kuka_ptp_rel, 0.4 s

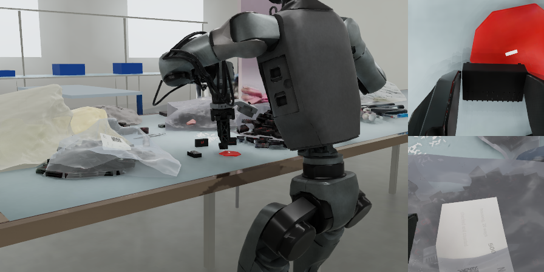R joints -9 -47 -48 -39 7 81 76, 243 -272 184, 73 33 -60, 40 -92 -2, 82. L joints -77 42 -83 -29 8 59 -72, 201 43 27, -5 -6 -100, -82 58 0, 37. Camera -640 752 242, 78 -60 -18, -61 -79 0

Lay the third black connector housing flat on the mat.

R: GRIP(81.8)
L: PTP_REL {A1 2.33, A2 -0.30, A3 2.77, A4 -2.41, A5 -1.46, A6 4.25, A7 1.14}
L: GRIP(26.9)
